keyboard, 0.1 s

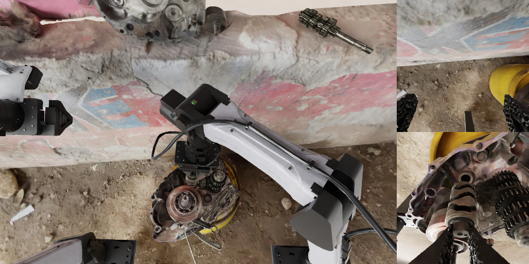R -23 549 151, -14 95 -26, 99 13 -5, 18. L -337 393 228, 2 90 44, 100 -1 -3, 94. Camera 705, -2 90 44, 100 2 0

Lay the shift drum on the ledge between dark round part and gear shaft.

R> d7 r17 w3 i3 q1 j1 x18
